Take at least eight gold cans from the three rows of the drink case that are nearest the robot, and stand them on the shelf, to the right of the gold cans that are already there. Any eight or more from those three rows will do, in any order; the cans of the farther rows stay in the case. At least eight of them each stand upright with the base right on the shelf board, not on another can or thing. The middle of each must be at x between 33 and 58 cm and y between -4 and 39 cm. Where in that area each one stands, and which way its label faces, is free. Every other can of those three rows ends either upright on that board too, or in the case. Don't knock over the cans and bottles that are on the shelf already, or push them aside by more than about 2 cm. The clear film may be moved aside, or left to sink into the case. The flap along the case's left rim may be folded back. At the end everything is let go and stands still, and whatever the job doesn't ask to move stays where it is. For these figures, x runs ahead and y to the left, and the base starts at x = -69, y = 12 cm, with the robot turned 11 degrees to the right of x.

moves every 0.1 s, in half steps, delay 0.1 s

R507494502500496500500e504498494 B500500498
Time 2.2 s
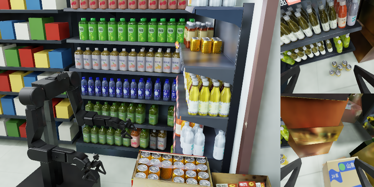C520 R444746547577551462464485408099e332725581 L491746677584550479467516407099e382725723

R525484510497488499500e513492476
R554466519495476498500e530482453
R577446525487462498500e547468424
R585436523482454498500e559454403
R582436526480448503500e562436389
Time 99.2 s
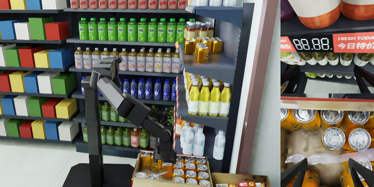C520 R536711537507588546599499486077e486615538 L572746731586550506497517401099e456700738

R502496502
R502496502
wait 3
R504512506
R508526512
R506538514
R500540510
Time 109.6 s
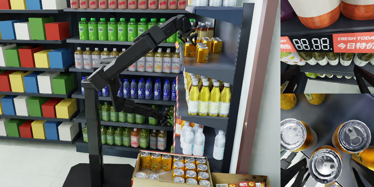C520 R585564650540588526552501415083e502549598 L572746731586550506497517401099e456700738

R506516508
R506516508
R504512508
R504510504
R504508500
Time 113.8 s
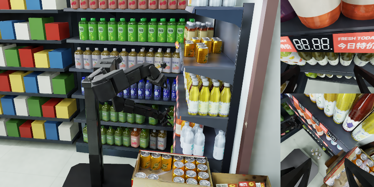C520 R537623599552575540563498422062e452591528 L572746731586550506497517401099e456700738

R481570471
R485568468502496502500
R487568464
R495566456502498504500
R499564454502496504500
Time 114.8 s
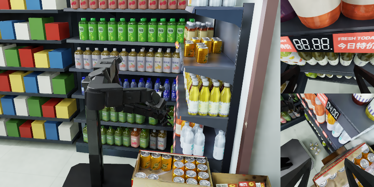C520 R534655585542576549577499436062e449599526 L572746731586550506497517401099e456700738

R510562444498490502500
R510560448498490504500
R515558452498488504500
R516558449498486502500
R514560448498488502500e540514505
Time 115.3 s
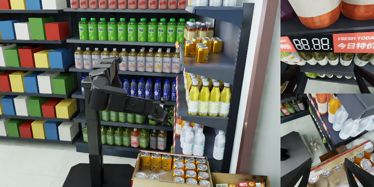C520 R536670574535577554585498448062e456600527 L572746731586550506497517401099e456700738

R516558447498488504500e542518507
R518552449500488502500
R526546449498488498500
R523548451498488498500
R518552449498486500500
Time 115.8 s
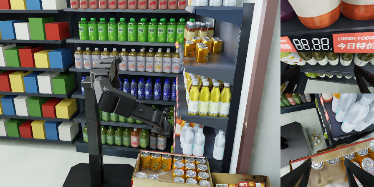C520 R538686563524578558592499462062e468604530 L572746731586550506497517401099e456700738

R519550451498486502500
R523552457498486500500
R519552463498484498500
R513544474498488500500
R512536484498494500500
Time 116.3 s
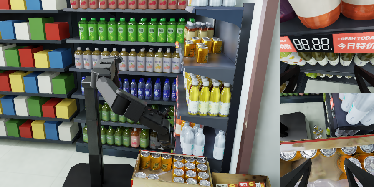C520 R540700555514579560598499478062e481610535 L572746731586550506497517401099e456700738

R508530490500494500500
R498532492500494502500
R500528492
R502520494500498500500
R500516494500496500500
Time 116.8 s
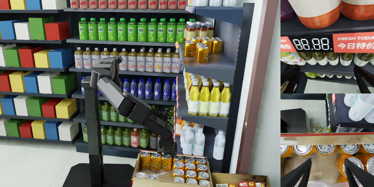C520 R541707553512579560598499483062e487614538 L572746731586550506497517401099e456700738

R500514496
R500514498500498500500
R498514498500498502500
R500512498
R502506498
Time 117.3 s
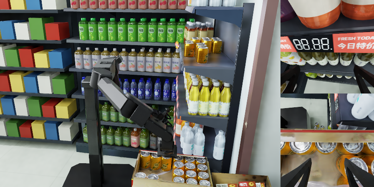C520 R541710553510579561599499485062e490616540 L572746731586550506497517401099e456700738

hold
R498498496
hold
hold
R498512504
R498526510
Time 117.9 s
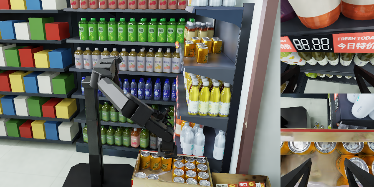C520 R542711552510579560599499485062e491618541 L572746731586550506497517401099e456700738

R498536516
R505532518
R506522514
R506516512
R507508520
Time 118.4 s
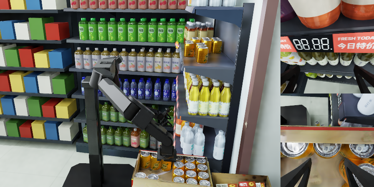C520 R541719555509579560599500485062e493622542 L572746731586550506497517401099e456700738

R509502530
R509496548
R510494566506496498500
R506498558506494498505
R503502544506496500505
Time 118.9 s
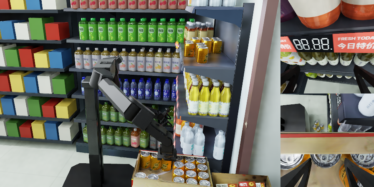C520 R542721560510581558599499485063e493623543 L572746731586550506497517401099e456700738

R505506538506498500500
R505510534e502516504
R505502526
R505500520
R503498520504498500460
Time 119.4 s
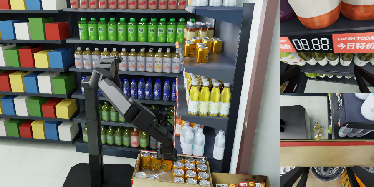C520 R542723563510580559599500484066e493624543 L572746731586550506497517401099e456700738

R503498518504498500460
R505496518504498498460
R505498516502498498460
R505496516502498498460
R500494492
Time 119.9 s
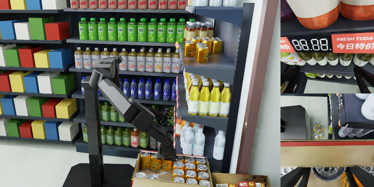C520 R542723563510580559599500484062e493625543 L572746730586550506497517401099e456700738

R495492464
R492492440
R493490422
R498468432494512500490
R502444456494518500490
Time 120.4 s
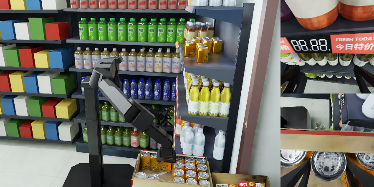C520 R540723557508579561599501486062e490623541 L572746730586550506497517401099e457700738

R503402474498528498490
R509368478502538494490
R509354482504538490490
R504360486502536492490
R498410492502520494490
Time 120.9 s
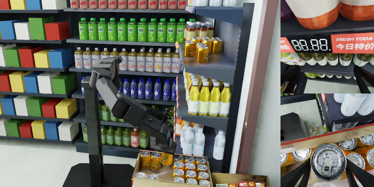C520 R542699554524581554590502457062e478613533 L572746730586550506497517401099e457700738

R498454492502504494490
R496488490
R498488492
R500488492
R498488492
R500488490
R500490494
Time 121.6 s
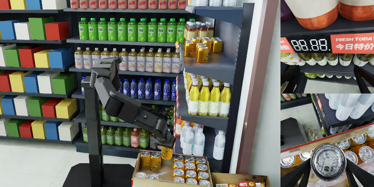C520 R541694554526580554590500456062e472609531 L572746730586550506497517401099e457700738

R500492492
R498494492
R498496494
R500498496
hold
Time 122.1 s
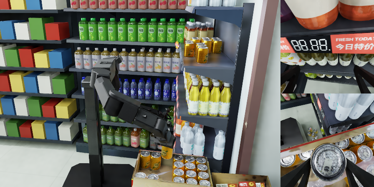C520 R541694553527580554590500456062e469608530 L572746730586550506497517401099e457700738

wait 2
R493456520500510500490
R483414541500522500490
R474382563506520494490
R468388571504516496490
R471392579504514498490
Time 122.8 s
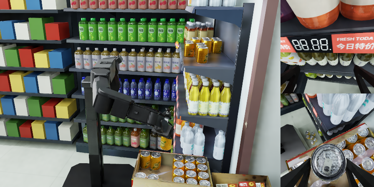C520 R538677559536581546579500439062e456604527 L572746731586550506497517401099e456700738

R475384581504514496490
R476382575504514494490
R476382573502514494490
R482382569502514496490
R484380569502514494490
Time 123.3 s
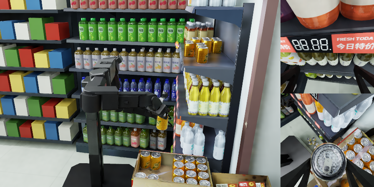C520 R534650573544581539565502424062e442601525 L572746731586550506497517401099e456700738

R488380562500508494490
R490378560500502494490
R500378556500502494490
R506378560500498494490
R508378558498496494490
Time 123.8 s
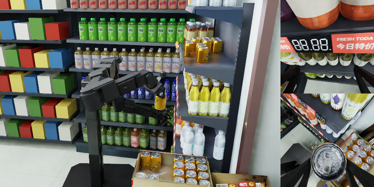C520 R532623583548580535557502418062e442599526 L572746731586550506497517401099e456700738

R512378550498498494490
R513378546
R517378541500500496490
R521376535
R521374537502504496490
